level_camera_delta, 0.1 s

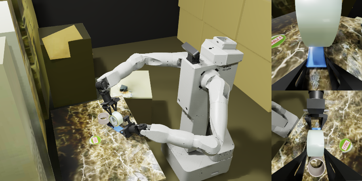R -159 1175 1450, 36 89 -29, -62 0 -78, 48. L -88 1289 1391, -67 51 54, 63 0 78, 54. Base. Camera 1307, 0 56 83, 100 0 0

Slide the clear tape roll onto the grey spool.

R500502500500500500489 L501501501500500500494 B500500500
